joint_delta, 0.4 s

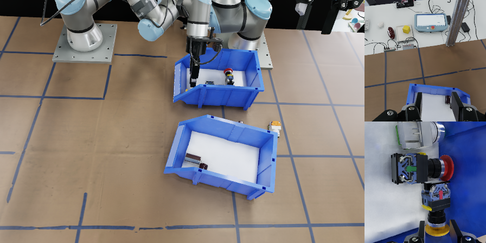R joints 149 -71 121 -158 -119 327, 286 109 87, 54 -2 -84, 84 -3 54, 33. L joints -82 -76 -88 -68 77 13, 539 255 558, 63 -13 -76, -18 -98 2, 41. Camera 872 10 805, -50 7 -87, 1 100 7

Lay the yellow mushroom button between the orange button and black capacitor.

R482539502450506482501 L500500500500500500499
